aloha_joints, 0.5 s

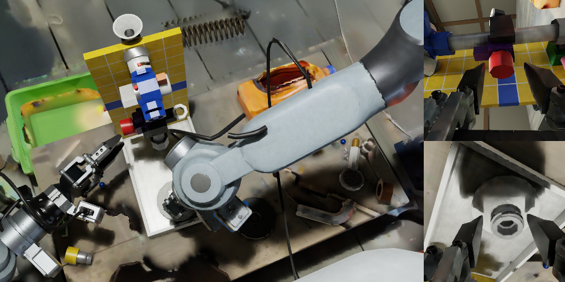R joints 22 61 -85 114 -42 17 -61, 367 -18 52, 23 11 -97, -43 90 0, 47. L joints 32 -32 38 -89 54 -23 -36, 471 56 167, 41 -91 1, 8 3 -100, 40. Camera 100 30 984, 35 -15 -92, -39 -92 0
[0.564, -0.567, 0.665, -1.557, 0.938, -0.396, -0.630, 0.40, 0.377, 1.065, -1.479, 1.996, -0.737, 0.294, -1.070, 0.47]

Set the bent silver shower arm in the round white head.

[0.526, -0.629, 0.711, -1.537, 1.213, -0.350, -0.715, 0.40, 0.500, 1.001, -1.408, 2.136, -0.581, 0.318, -1.162, 0.47]
